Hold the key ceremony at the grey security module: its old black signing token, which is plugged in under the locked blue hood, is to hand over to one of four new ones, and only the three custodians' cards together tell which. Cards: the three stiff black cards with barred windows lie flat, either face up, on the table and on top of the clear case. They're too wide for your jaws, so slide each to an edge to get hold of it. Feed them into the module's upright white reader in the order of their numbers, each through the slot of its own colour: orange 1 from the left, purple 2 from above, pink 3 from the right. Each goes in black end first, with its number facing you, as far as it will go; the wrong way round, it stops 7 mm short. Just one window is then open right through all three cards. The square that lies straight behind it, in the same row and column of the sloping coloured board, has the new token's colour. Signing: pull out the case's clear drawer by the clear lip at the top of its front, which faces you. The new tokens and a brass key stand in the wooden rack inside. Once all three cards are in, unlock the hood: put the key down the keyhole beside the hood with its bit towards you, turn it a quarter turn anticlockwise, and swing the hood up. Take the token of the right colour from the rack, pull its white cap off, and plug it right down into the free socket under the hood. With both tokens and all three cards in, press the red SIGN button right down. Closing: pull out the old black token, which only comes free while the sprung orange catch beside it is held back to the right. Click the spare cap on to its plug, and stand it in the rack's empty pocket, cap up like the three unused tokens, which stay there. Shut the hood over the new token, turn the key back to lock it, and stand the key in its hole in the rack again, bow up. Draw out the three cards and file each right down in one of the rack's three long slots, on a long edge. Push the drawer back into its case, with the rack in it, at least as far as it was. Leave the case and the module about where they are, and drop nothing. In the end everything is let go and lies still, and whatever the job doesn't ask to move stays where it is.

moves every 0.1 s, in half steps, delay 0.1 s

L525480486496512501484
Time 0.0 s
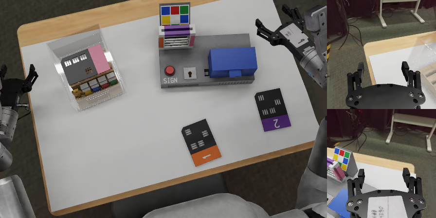C575 R565705361452526584586497551070e589732240 L401741341500529596600498501070e430726204

L549458474491526503485
L571444461489536504490
L582444455487538504500
L595452453487540504500
L601460456487540506500
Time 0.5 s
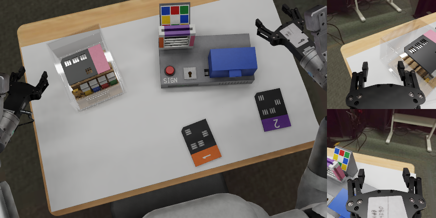C575 R565705361452526584586497551070e589732240 L423729330531540586595497468055e422720199

L611476455489538506500
L619480457491536505500
L623494457489534502500
L622502459491532503500
L624508464493532503500
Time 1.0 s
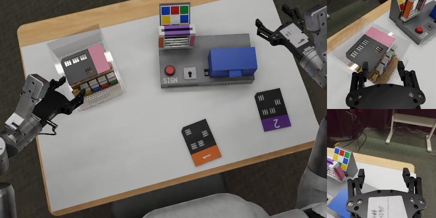C575 R565705361452526584586497551070e589732240 L450727321552548571582496443055e417716198

L624512464493530503500
L623518466494526501500
L623522466496526501500
L623530468498524502500
L623532470498524502500
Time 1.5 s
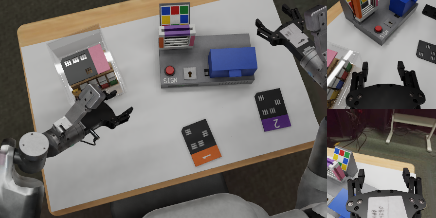C575 R565705361452526584586497551070e589732240 L481732312565552555567495426055e419718202

L623536468498522502500
L620536471498520502500
L621540469498520502500
L618544471500520502500
L619546469502520502500
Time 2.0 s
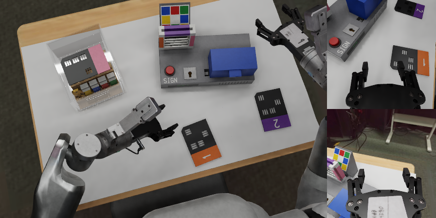C575 R565705361452526584586497551070e589732240 L510743305573555542553495415055e427724209

L618546471501520504500
L612546470503520505500
L604544473503518505500
L581536477503514505500
L561526484503510505500
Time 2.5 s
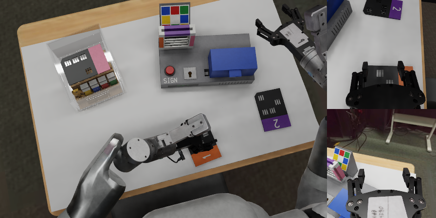C575 R565705361452526584586497551070e589732240 L536754298576557532539499408055e436728216

L530514493502506502500
L511502498
hold
hold
hold
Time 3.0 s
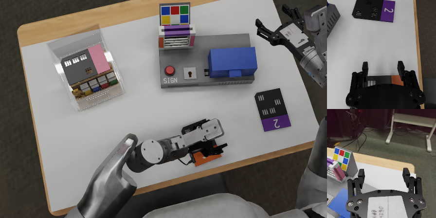C575 R565705361452526584586497551070e589732240 L540756297576557530537500407055e439729218

L501522504
L503544509500498502500
L501544506
L504530499
L494516497
L487510492
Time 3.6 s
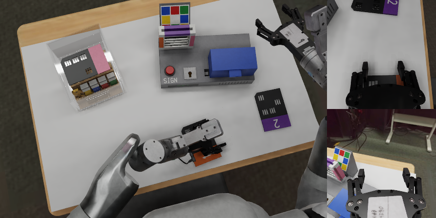C575 R565705361452526584586497551070e589732240 L540763298576558531538500407055e438729216

L468504485
L455504476
L448504473
L448504471
L448504471
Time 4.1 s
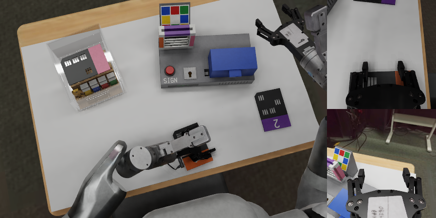C575 R565705361452526584586497551070e589732240 L530763293576558531538500407055e432726210

L448504471
L446504471
L446504471
L446504471
L448504469
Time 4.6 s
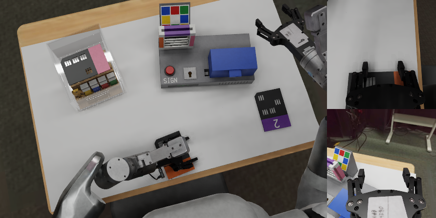C575 R565705361452526584586497551070e589732240 L518763286576557531538500407055e422720201

L448504469
L448504469
L446504471
L446504471
L446504471
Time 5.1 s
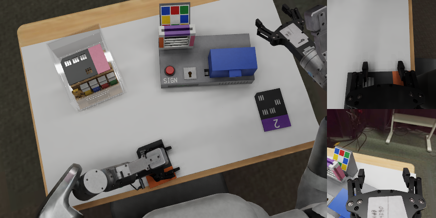C575 R565705361452526584586497551070e589732240 L505763280576557531538500407055e414711193

L448504469
L448504469
L446504471
L446504471
L446504471
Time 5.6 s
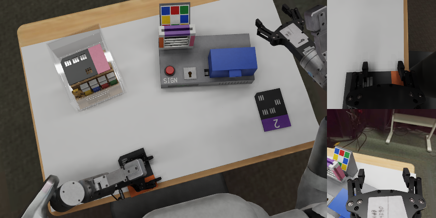C575 R565705361452526584586497551070e589732240 L492763273576557531538500407055e406700186

L446504471
L448506471
L450506471
L452506472
L470506483
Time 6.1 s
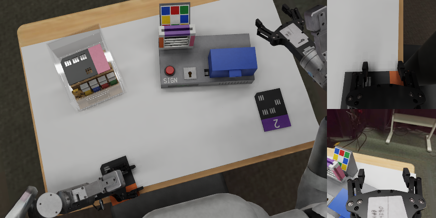C575 R565705361452526584586497551070e589732240 L480763266576557531538501407055e401688183

L489506492
L498504498
L498504498
L498504498
L498504498
L498504498
L498502498
L498502498
L498502498
L498502498
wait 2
L502492500500500500460
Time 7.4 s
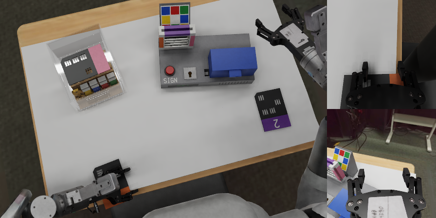C575 R565705361452526584586497551070e589732240 L479763266576558531538500407055e399683183

L504484501500500500460
L506468487493492493472
L504454476490482486491
L502468450480468474500
L502486429472456463500
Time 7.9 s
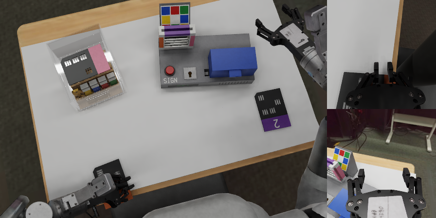C575 R565705361452526584586497551070e589732240 L479756262576552539551489415016e396674185

L501504423468454458500
L504508428471454457500
L501510443473450455500
L502512452475448453500
L503514460478446452500
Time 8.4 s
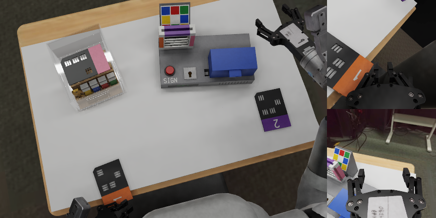C575 R565705361452526584586497551070e589732240 L478757246570532564568443455016e398669182

L502516466478444448500
L500516476483442446500
L497518481486440449500
L496518487490438450500
L495518493492438450500
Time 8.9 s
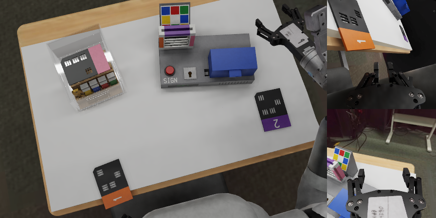C575 R565705361452526584586497551070e589732240 L478761241544517588549413493016e412683164

L491516505500436451500
L488514512506436454500
L484510526512438463500
L478506537517442470500
L479502553513462484500
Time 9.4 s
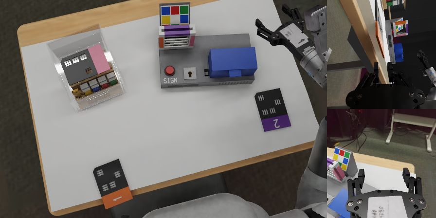C575 R565705361452526584586497551070e589732240 L474764244496504600512401504016e437696152

L486500562507484495500
L486494561506494501500
L491492553
L494492534
L495492517
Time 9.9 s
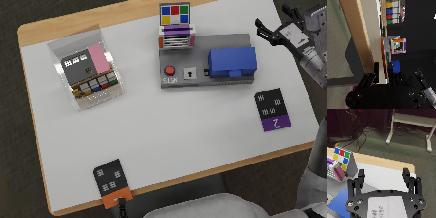C575 R565705361452526584586497551070e590732240 L472765255489501599510400503016e445703153

L497494508
L497494508
L497496508
L495496507
L495496505
L497496506
L497496506
L497494506
L497496506
L497496506
L497496506
R479502490496490497460 L497496506502500500484
R461502479491480494460 L497496506502500500484
R442500470487472492460 L497496506502500500492
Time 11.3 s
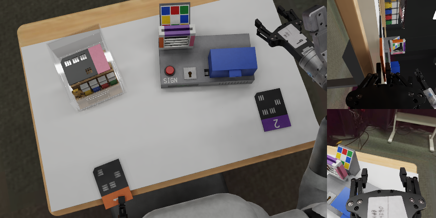C575 R561705358447530579583498556041e593730242 L472764256489500599510400501004e445703153

R431498464486466489473 L495502503
R421496461486460486485 L495502503
R421494461485458483494 L495502503
R422494459485456481500 L495490503
R424492459487456482500 L495478503
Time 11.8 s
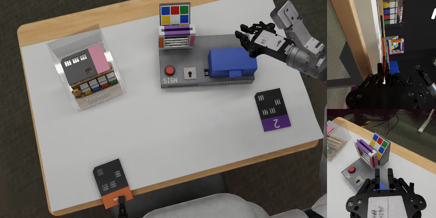C575 R541705348428547551557500582014e607721255 L472764256489501599509400502004e442702153

R424494459485456479500 L504458515494510511496
R423492461485454479500e551408598 L509448530490520521496
R423492461485454479500e538402600 L514442553488536535496
R431498466486458477500 L519448566485548544496
R427496464485460479500 L516442576490554547496
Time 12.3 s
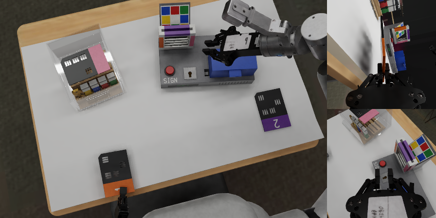C575 R521704335424564511520507598014e614702277 L475755265511514598534407509004e426694158

R427496466487462482500 L518440578494558548496
R425498463486462484500e458428582 L517440580500562547496
R423500463484462485500e449428577 L517438582505564545496
R425504465484466485500 L515440582509564542496
R423506463484466487500 L515438583514564539496
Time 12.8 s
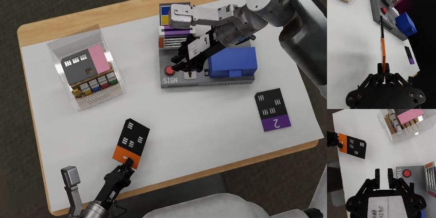C575 R500705324437573473486523596014e603684298 L481743284558533575568430478004e403687180

R433508467486470489500 L513440583518564535496
R443508476489476490500 L508438586521562532496
R457508481491482492500 L510438589524562526496
R466506486493488493500 L513436591527564521496
R483504495497494495500 L514440587526564514496
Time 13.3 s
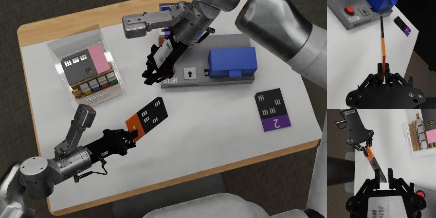C575 R488707318448573456472534590014e591672307 L485734299581541541557452434004e401695199

R494500499 L515442583525562510496
Re506472501 L511456567521548508496
Re508468501 L512464553517536505496
R505504507 L508480528508518501496
R503502505 L504488513504506499496
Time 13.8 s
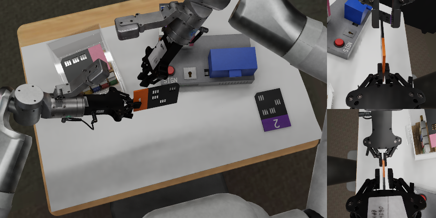C575 R487707317449573455471534589014e590667308 L487725313589542514530466411004e404700226

hold
L504498499
L504496499
L504496499
L504496499
L502498498
L502496498
L502498498
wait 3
R491514492
R484526487
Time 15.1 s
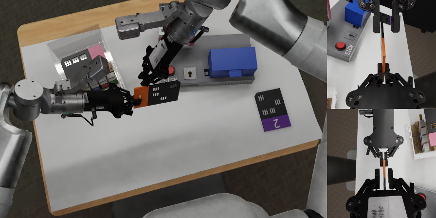C575 R487707318448574456472533590014e589667308 L487725313590542514529467410004e405700228

R479530478
R479528478e491494503
R481524481e493488503
R486526486
R490514486
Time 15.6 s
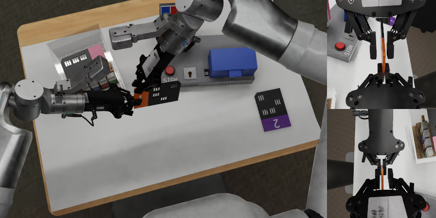C575 R483714315448574456472533590014e588668308 L487724313590542513529467410004e405700228

R496506489
R499502496
R499500496
R499500496
R499500496
R499500496
R499500496
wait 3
R500500500500500500485
R500500500500500500485
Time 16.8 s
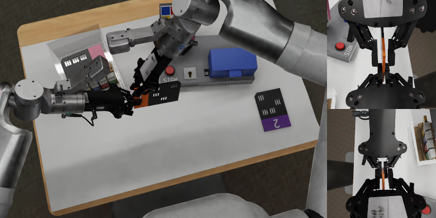C575 R482715313449573456471534589005e587669308 L487724313590542513529467410004e405700228

R500500500500500500493
hold
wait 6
L500500500500500500514
L500500500500500500512
L500500500500500500509
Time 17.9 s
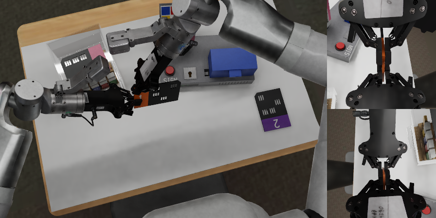C575 R482715314449574456471533590004e587669308 L487724313590542513529467410013e405700228

hold
hold
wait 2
L486492498
L472486495
L454478496
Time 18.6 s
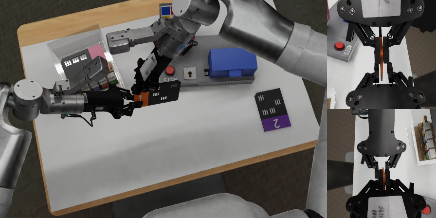C575 R482715314449574456471534590004e587669308 L485723312590542513528467410014e404699228

L446476497
L462486500e482472489
L486494502e488482496
L496502501
hold
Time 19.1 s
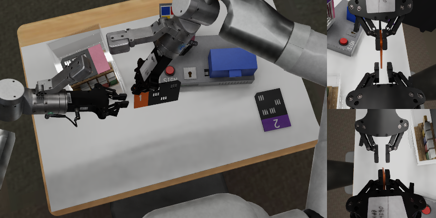C575 R482715313449574456471534590004e587668308 L478720311590541513528467410014e401695226

hold
hold
R497476520504500499496 L488512522509500506540
R495450542509500495496 L481522541519504509540
R488436561515502494496 L485522564524506512540
R485438566519504495496 L489522579526506514524
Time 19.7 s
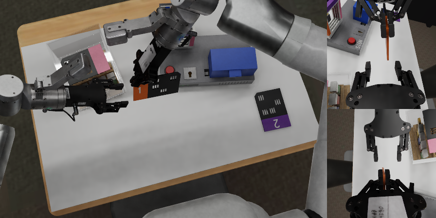C575 R481707320450577459472530591004e583662309 L475724319588546516528479406057e403695231

R477442577521504495496e455422503 L505516578524508512512e520486564
R470444586523504496496e441422498 L520514572522508512500e520484562
R460462605527508494496 L528512551519506509500
R451476613529512497496 L531508534513504506500
R453510598525512498496 L518506515506502503500
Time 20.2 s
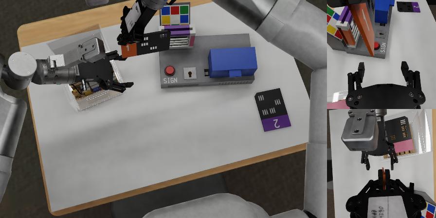C575 R473696343451585479478512597004e569650309 L479728334584550520524499403068e407693243

R458532580521512497496 L507500505
R468560560513510496496 Le490482500
R470570544509510497496 Le490480500
R481578529506510499496 L494502499
R485580520504506499496
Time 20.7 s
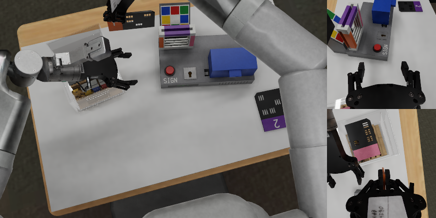C575 R464709359451587495488499599004e556654309 L481728335584550520523500403068e407692244

R488580510500504498496e480532499
R491578507501506496496
R499580506501506494496
R498580500499504496496 Le492484501
R508562499 Le491482503
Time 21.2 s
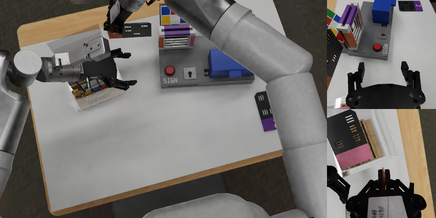C575 R462728360452588497493499600004e553662309 L481728335584549520523500403068e407691244

R520544499498502498496
R518520503
R508508501
hold
hold
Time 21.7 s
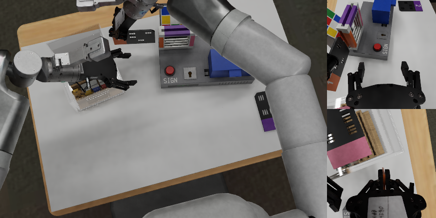C575 R464733360453588497494500600004e554665309 L480728335584550520523500403068e406689244

R508502501
R514502502
R517502505
R518500503
R516500503
R516500503
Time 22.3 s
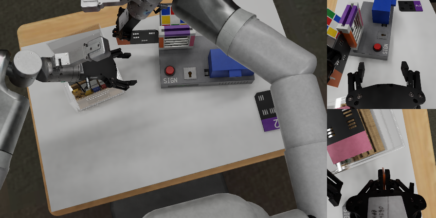C575 R468733360453588497494500600004e557665309 L480728335584550520523500403068e406689244

R510500502
R506498503
hold
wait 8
R514502500
R530504503
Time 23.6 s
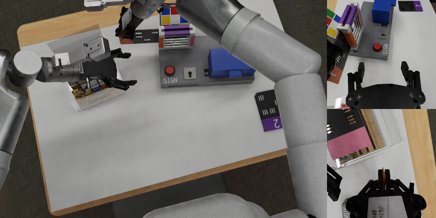C575 R470733361453588497494500600004e561665310 L480728335584550520523500403068e406689244

R546504504
R554502503
R558500504
R556500503
R546500502
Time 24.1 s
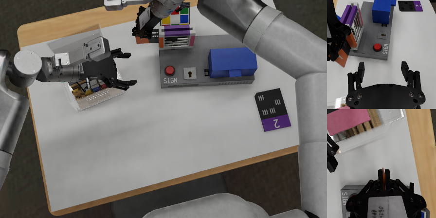C575 R483734361453588497494500600004e571664311 L480728335584550520523500403068e406689244

R538500502
R528500501
R522500500
R512500500
hold
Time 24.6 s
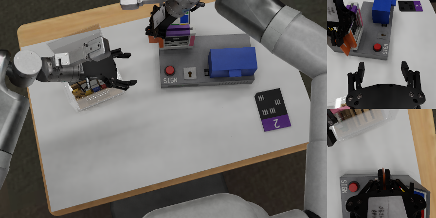C575 R489733362453588497494500600004e578664310 L480728335584550520523500403068e406689244

hold
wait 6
R502502500500500498526
R502502500500500498526
R496500497500500500521
R494498497500500502506
